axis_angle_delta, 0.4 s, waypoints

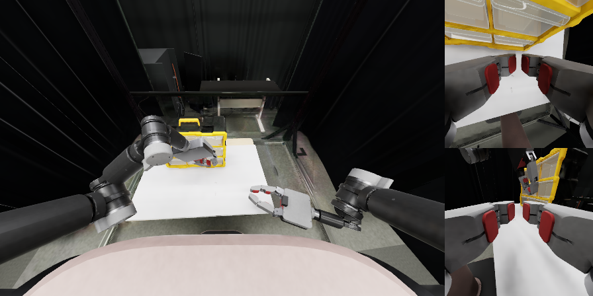R 321 -146 114, 36 93 -4, 93 -36 -1, 24. L 479 52 140, 31 -32 -90, -2 -94 33, 19. Base. Camera 78 -1 730, 66 -1 -75, -1 -100 0

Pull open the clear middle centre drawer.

right position: 0.2 -0.1 1.8; rotation: -0.32 -0.85 -0.42 0.7; gripper: 2.4
left position: -0.1 -0.1 1.7; rotation: -0.66 0.62 0.44 0.2; gripper: 1.9
base: 0.0 0.0 0.0
